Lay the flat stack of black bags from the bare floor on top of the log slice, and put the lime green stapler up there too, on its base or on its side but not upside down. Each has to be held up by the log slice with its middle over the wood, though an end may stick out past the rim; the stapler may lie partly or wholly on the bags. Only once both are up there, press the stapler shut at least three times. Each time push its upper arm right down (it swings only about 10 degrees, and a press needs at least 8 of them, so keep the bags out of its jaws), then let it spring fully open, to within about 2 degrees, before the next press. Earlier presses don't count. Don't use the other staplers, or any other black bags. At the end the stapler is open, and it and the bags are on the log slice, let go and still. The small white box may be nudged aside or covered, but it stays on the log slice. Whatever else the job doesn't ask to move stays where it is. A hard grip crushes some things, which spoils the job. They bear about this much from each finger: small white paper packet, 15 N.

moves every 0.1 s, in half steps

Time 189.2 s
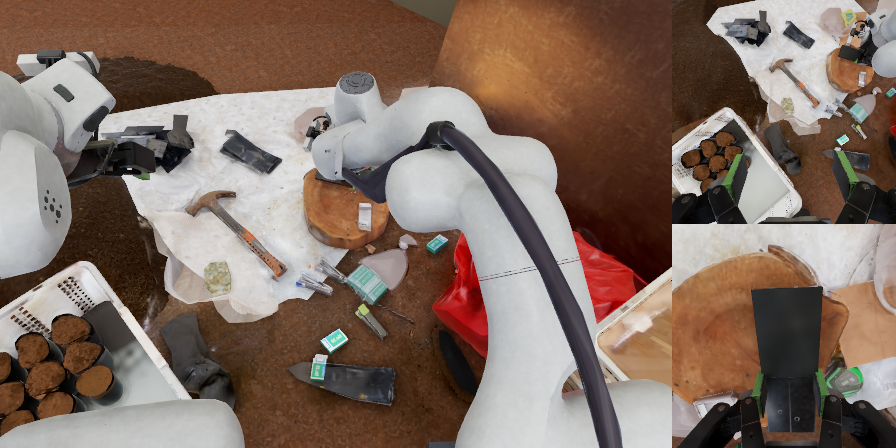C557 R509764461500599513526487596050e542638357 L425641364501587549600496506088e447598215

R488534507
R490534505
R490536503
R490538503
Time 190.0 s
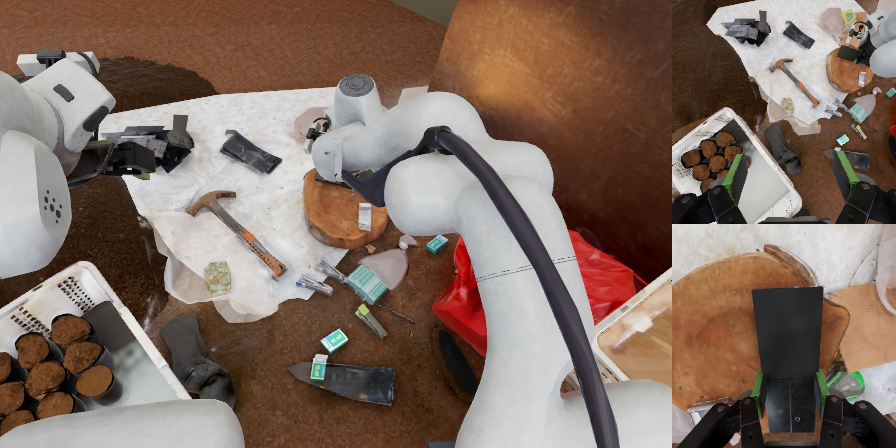C557 R509766461500599513526487596051e542641358 L425641364501587549600496506088e447598215

R490528501
R490528501
R490524501
R492518500
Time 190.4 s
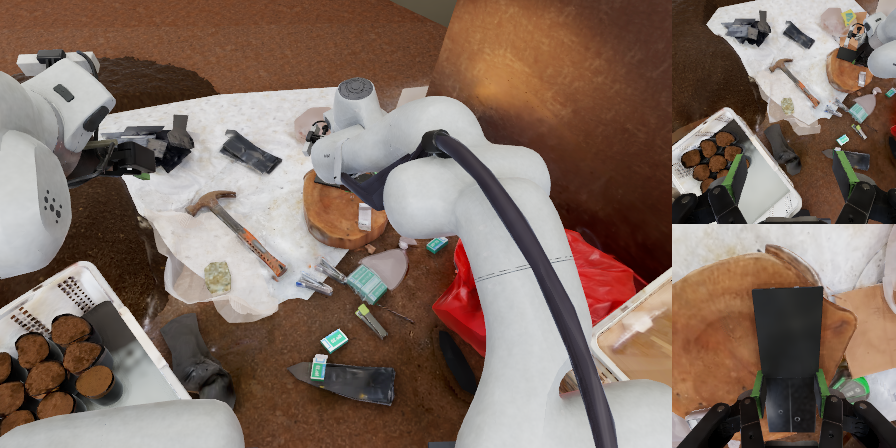C557 R508769461499599513526488596051e542643358 L425641364501587549600496506088e447598215

R494510502
R496506500
R496506500
R496506500
R496506500
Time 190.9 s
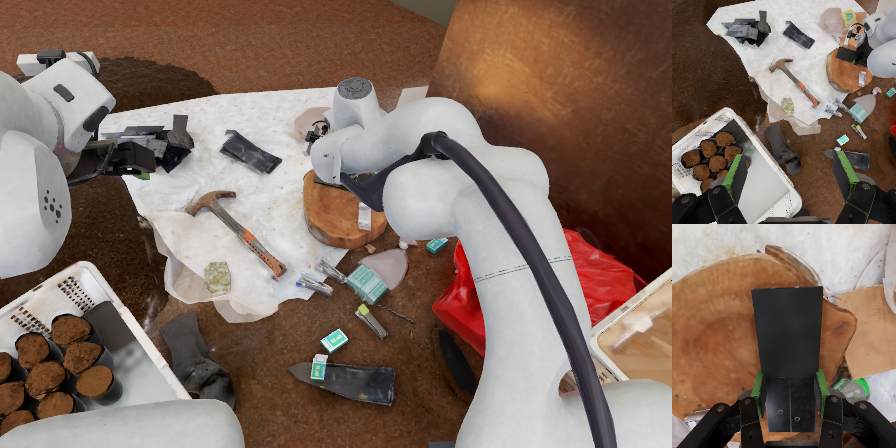C557 R508769461500599512526488596051e542643358 L425641364501587549600496506088e447598215

R498504500502500498517
R500500500502500498517
R500494498502500498517
R502490498502500498513
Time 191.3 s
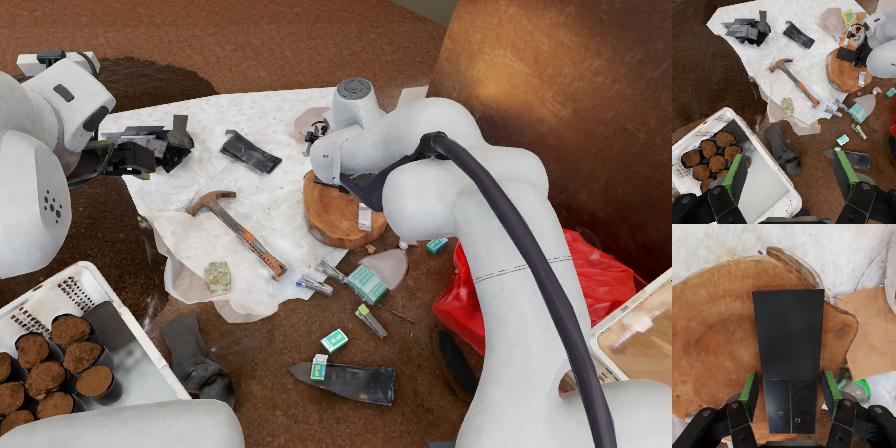C557 R507769461500599512525488596067e542643358 L425641364501587549600496506088e447598215

R504470492
R505450486
R508422466502504498500
R513398441502506498500
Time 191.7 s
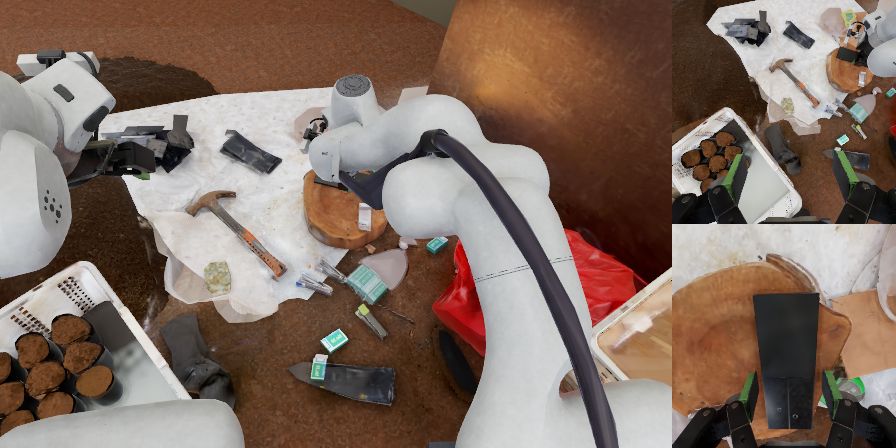C557 R507765462499599513525487596068e541640357 L425641364501587549600496506088e447598215

R520404393498516498500
R528416350494526498500
R538442316492534498500
R545462297492540498500
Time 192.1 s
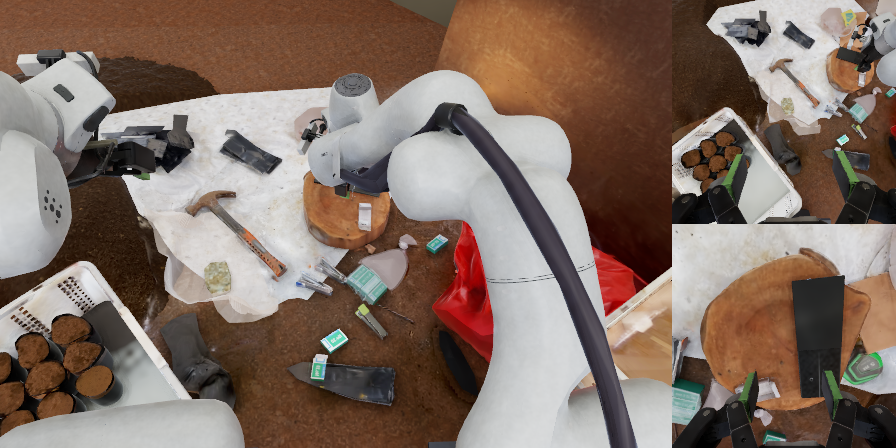C557 R506757447499599511534490593067e541623353 L425641364501587549600496506088e447598215

R551476291492542498500
R553480291492544500500
R551478295494544500500
R549474299494544500500
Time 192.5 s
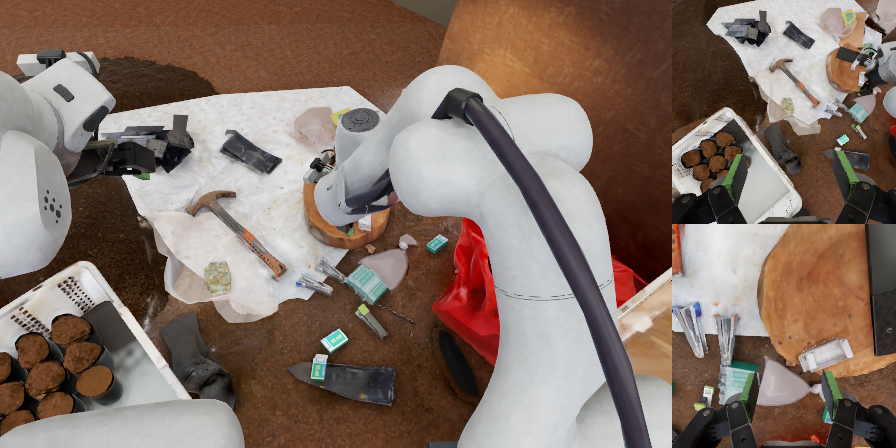C557 R510760421500600506552495585067e540610346 L425641364501587549600496506088e447598215

R548472301494544500500
R546472301494544500500
R544480305496542500500
R544488309496540500500
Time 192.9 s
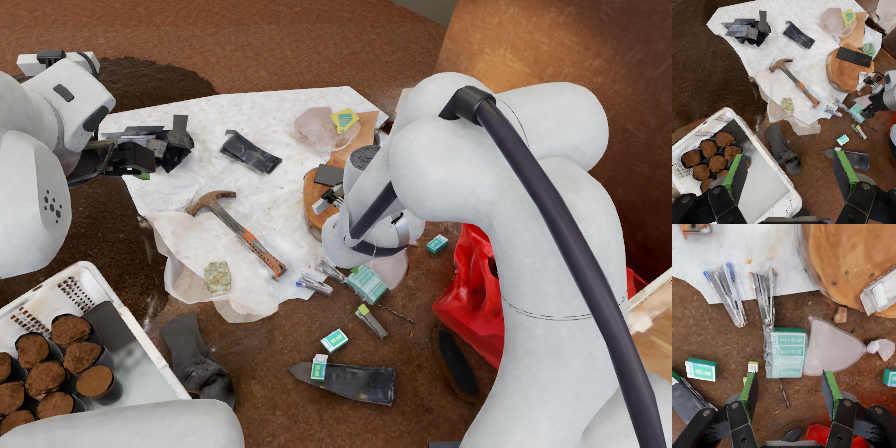C557 R514761396500600501567499574067e539602340 L425641364501587549600496506088e447598215

R541508332498532500500
R536524354498526500500
R532536390500518500500
R528544418502514498500
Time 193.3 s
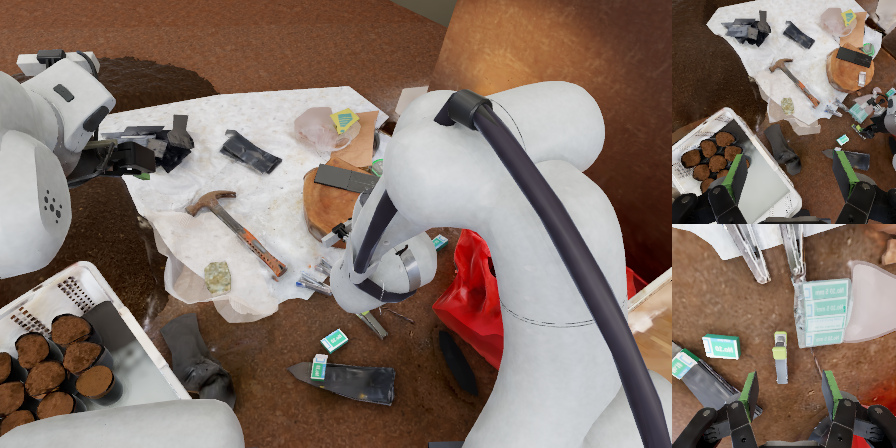C557 R517766379500600498574501568067e537600338 L425641364501587549600496506088e447598215

R521544443504510498500
R518540457504508498500
R514522467504508498500
R511506477504508500500
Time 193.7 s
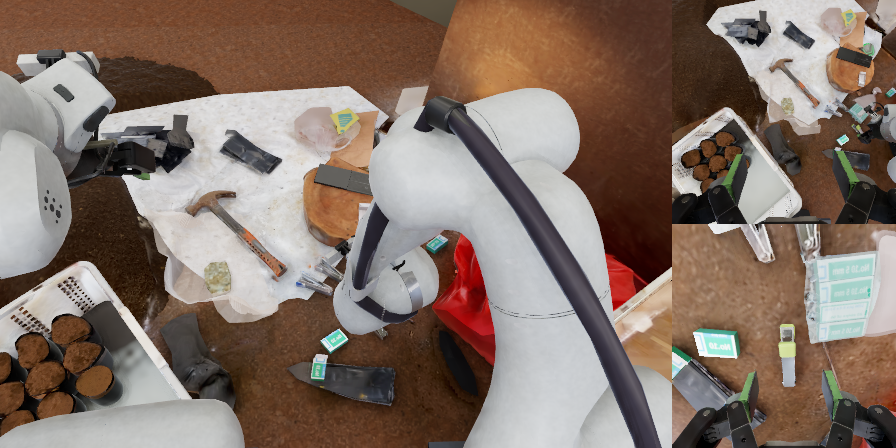C557 R518774372500600498575501566068e534606341 L425641364501587549600496506088e447598215

R509494485504506500500
R509488489504506500500
R509486489502506500500
R509488487502506500500
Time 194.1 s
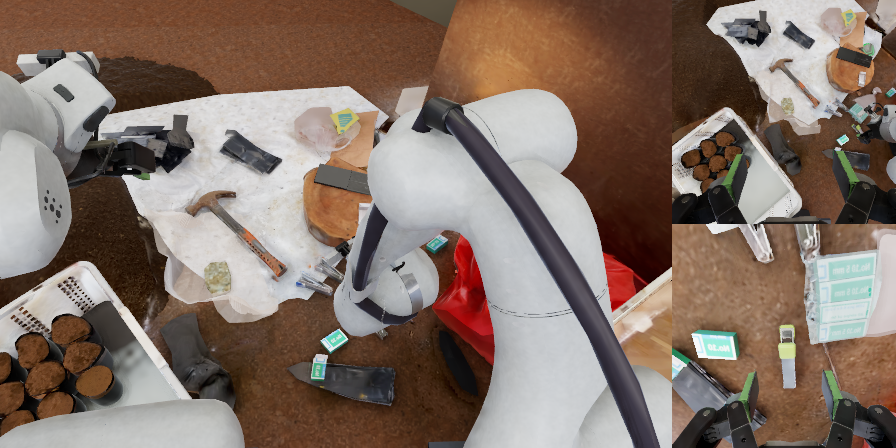C557 R518774373500600499575501566068e534607341 L425641364501587549600496506088e447598215

R509488487
R509488485
R507488488
R503488490
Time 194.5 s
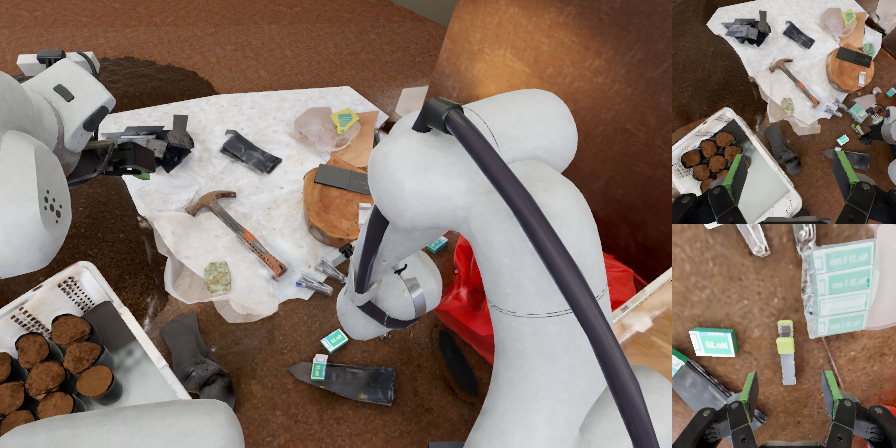C557 R519774371500600499577501564068e534606341 L425641364501587549600496506088e447598215

R500486496
R498488500
R498490500
R500496500
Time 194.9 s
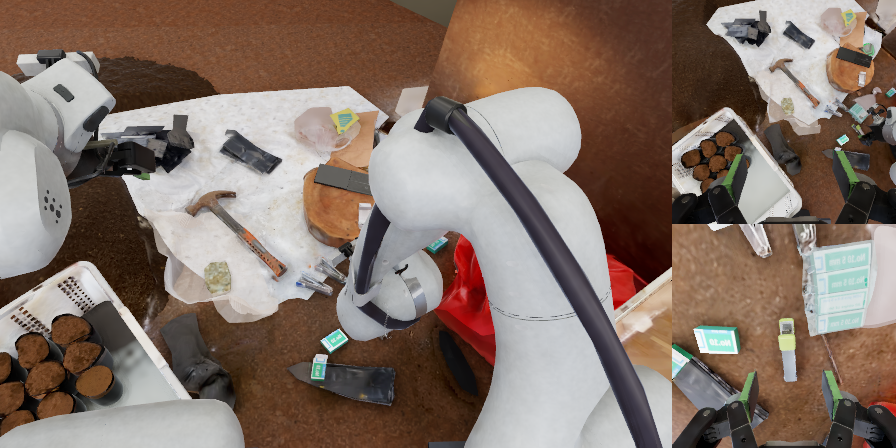C557 R519773371500600500577500564068e534605340 L425641364501587549600496506088e447598215

hold
R502504498
R502504498
R502504500
hold
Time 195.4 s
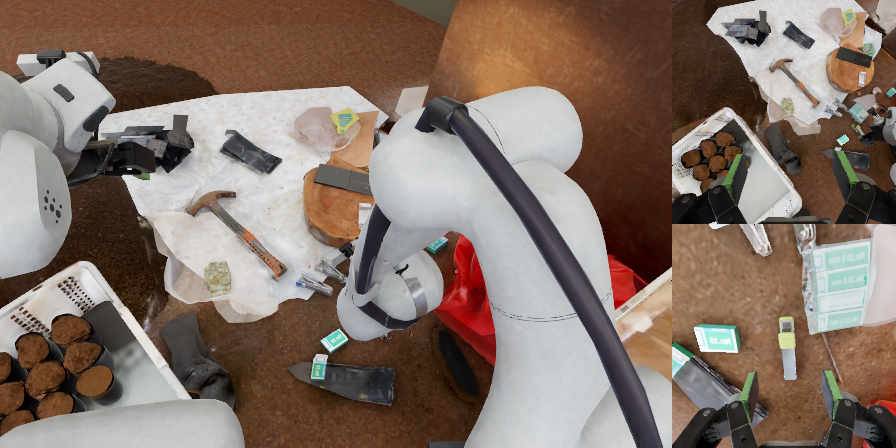C557 R519772371500600500577500564068e534605340 L425641364501587549600496506088e447598215

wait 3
R498502502
R498502504
R498502504
R494506506500498500474
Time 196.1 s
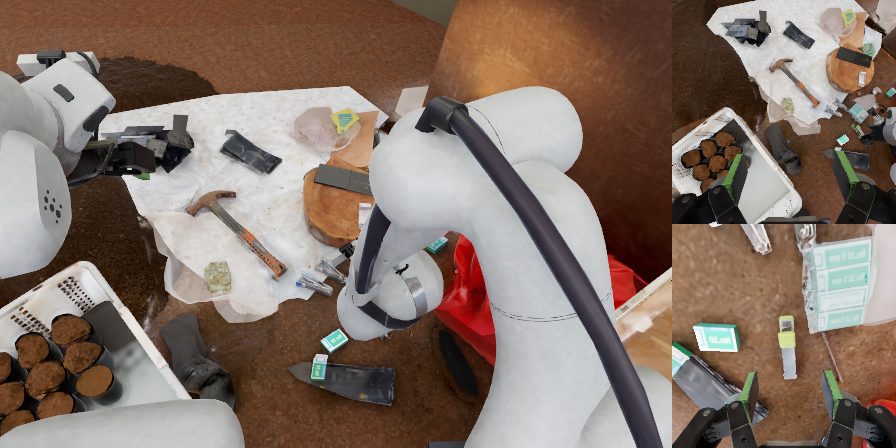C557 R519772371500600500577500564068e534605340 L425641364501587549600496506088e447598215

R492512508500496500474
R492514506500496500476
R492520506500496500492
R494526504
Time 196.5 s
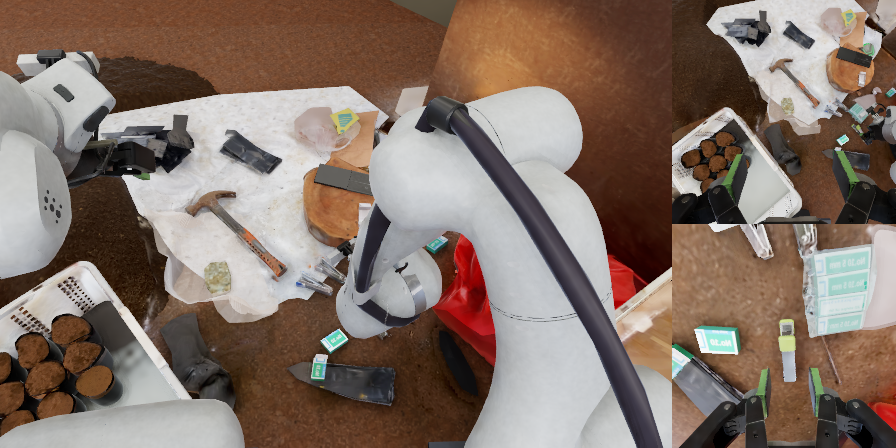C557 R519772372500600500576500565042e534605340 L425641364501587549600496506088e447598215

R494530502
R496536502
R496538502
R496536502
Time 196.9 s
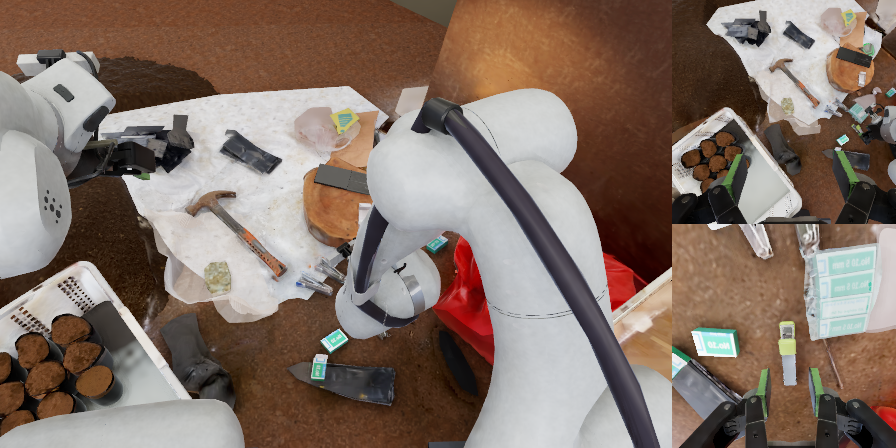C557 R519774372500600499576500565042e533606341 L425641364501587549600496506088e447598215

R496536502
R496536502
R494536502
R494536504
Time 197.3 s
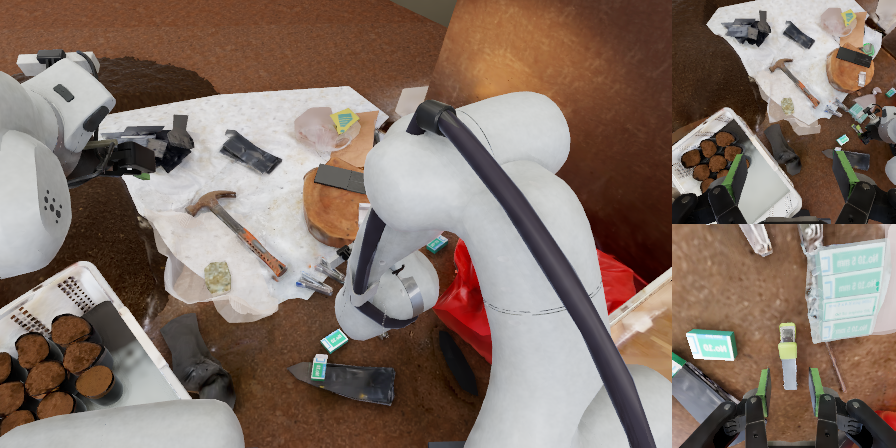C557 R519777371501600498576501565042e533609342 L425641364501587549600496506088e447598215

R494538504
R494536504
R496536504
R496538504504496502500
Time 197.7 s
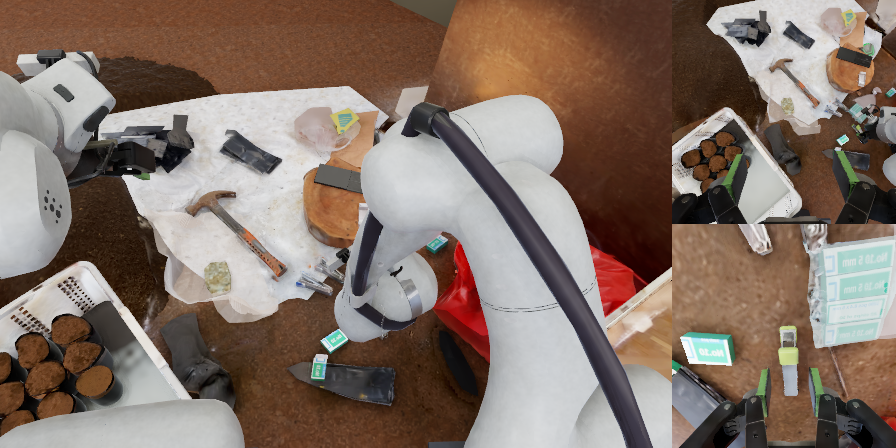C557 R519779371501600498576501565042e532611343 L425641364501587549600496506088e447598215

R496536506504496502500
R496530506504496502500
R496524506
R496520506
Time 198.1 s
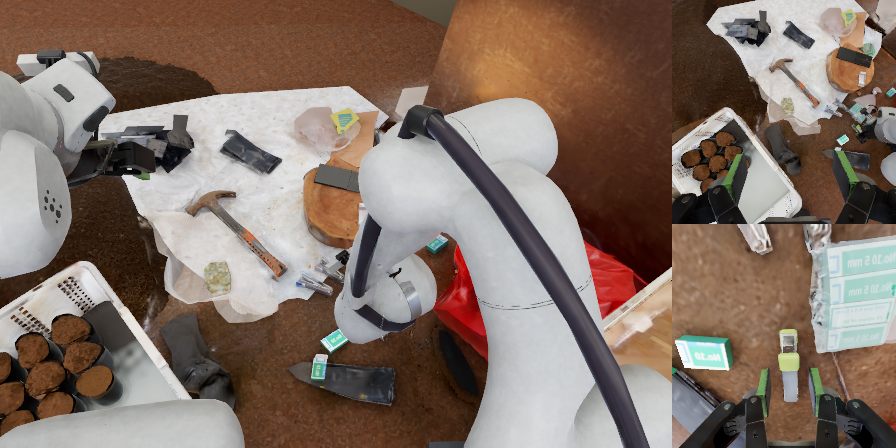C557 R518781371501600498575501566042e532613344 L425641364501587549600496506088e447598215

R496518504
R496518504
R498516502
R500514502
